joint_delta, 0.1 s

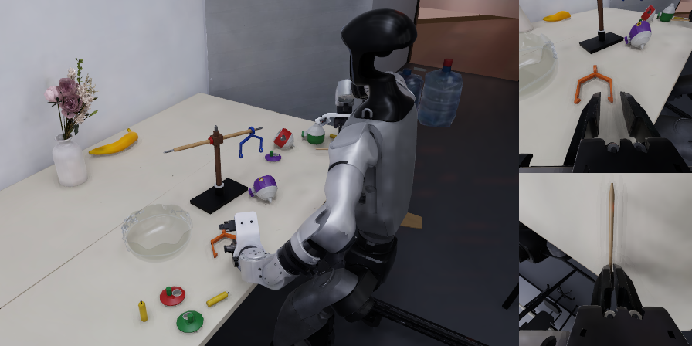R joints -43 -76 54 28 27 48 78, 192 -324 32, -18 30 -94, 45 -82 -35, 4. L joints 21 72 -24 14 -55 -39 -40, 195 238 44, 64 -64 -42, -71 -70 -2, 27. Camera -264 889 718, 46 -72 -52, -84 -54 0

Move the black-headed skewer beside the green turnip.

R502519494530502488490496 L500500500500500500500501
